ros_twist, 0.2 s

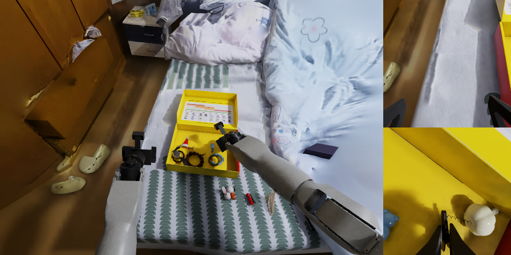R 710 -112 19, 53 9 -84, 43 -88 18, 9. L 596 277 156, 79 6 -61, -2 -99 -11, 89. Base. Camera 161 61 876, 60 -1 -80, -2 -100 -1

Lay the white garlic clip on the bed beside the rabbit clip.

right_twist: {linear: {x: -0.010, y: 0.023, z: 0.019}, angular: {x: -0.02, y: 0.02, z: 0.02}}
right_gripper: {position: 0.000}
left_twist: {linear: {x: 0.000, y: 0.000, z: 0.000}, angular: {x: 0.00, y: 0.00, z: 0.00}}
left_gripper: {position: 0.089}
cmd_vel: {linear: {x: 0.000, y: 0.000}, angular: {z: 0.00}}
